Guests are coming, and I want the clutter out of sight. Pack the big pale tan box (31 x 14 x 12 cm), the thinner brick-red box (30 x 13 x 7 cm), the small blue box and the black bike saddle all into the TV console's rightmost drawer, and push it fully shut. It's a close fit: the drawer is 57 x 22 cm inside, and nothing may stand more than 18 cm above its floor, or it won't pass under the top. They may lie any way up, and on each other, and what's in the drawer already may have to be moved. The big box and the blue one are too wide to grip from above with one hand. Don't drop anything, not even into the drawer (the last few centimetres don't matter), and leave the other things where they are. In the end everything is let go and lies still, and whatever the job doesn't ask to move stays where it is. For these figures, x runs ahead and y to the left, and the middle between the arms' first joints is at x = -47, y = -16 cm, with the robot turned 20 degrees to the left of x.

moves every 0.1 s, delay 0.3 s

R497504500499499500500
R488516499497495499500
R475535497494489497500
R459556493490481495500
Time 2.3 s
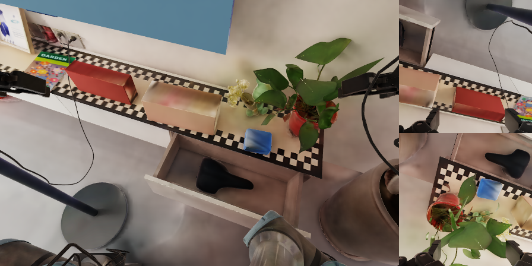C558 R588585330500587549400500500087 L405585330498587549400498500087

R444578486486474492500
R430597476483466489500
R420612464481460486500
R436590468485468489500
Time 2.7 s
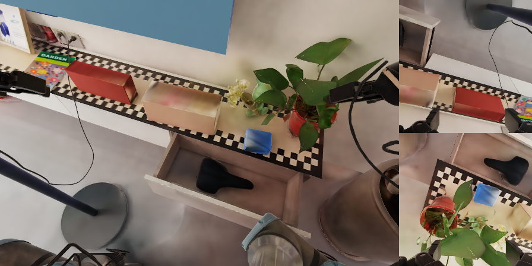C558 R581594329497590544401502489087 L405585330498587549400498500087

R434595457485465486500
R435600445485462484500
R450579454488469487500
R450586442487465485500
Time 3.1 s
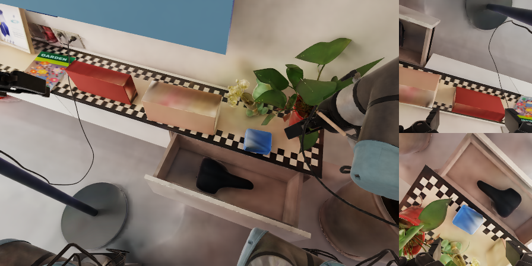C558 R563618322496596529409508460087 L405585330498587549400498500087

R455588433488462483500
R459592423488459481500
R467590419489458480500
R477580422490461481500
